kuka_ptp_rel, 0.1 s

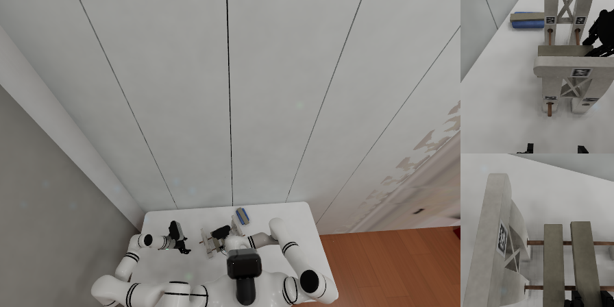R joints 79 118 -147 -86 40 82 85, 291 68 101, 36 12 -93, 34 -94 1, 29. L joints -11 -59 113 93 -102 -59 65, 297 288 146, 20 -36 -91, -94 -33 -8, 61. Camera -101 45 1355, 66 -3 -75, -8 -100 -2

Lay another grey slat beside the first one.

R: PTP_REL {A1 1.00, A2 -0.32, A3 -1.63, A4 0.65, A5 0.97, A6 -1.66, A7 1.36}
R: GRIP(0.0)
L: GRIP(61.5)
